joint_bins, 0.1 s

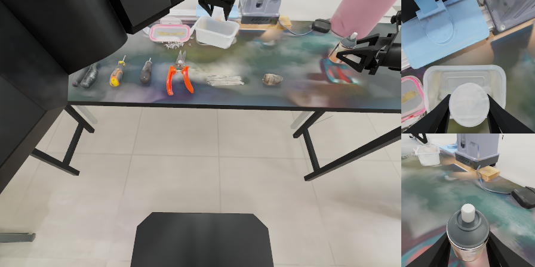R joints -64 51 73 -36 -49 64 -18, 687 -393 33, 59 74 -33, 79 -62 1, 42. L joints 80 1 -75 43 71 19 -71, 774 -28 82, 35 -14 -93, -39 -92 -1, 44. Torso joints 120. Base. Camera 219 24 363, 49 -1 -87, 1 -100 2

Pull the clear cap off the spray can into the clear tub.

128 128 128 128 126 128 133 176 128 128 128 127 128 128 131 0 128 128 128 128
